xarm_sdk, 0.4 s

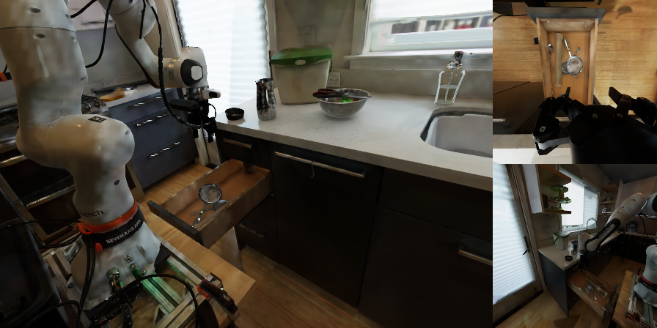R 450 201 -23, -12 1 -99, 0 100 1, 85. Camera -100 -567 370, 62 61 -50, 64 -76 -13
arm.set_servo_cartesian([449.5, 201.2, -23.2, 179.3, -7.1, 179.9])
arm.set_gripper_position(848)

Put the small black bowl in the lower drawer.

arm.set_servo_cartesian([497.7, 224.2, 71.4, 182.0, 0.6, 180.4])
arm.set_gripper_position(455)
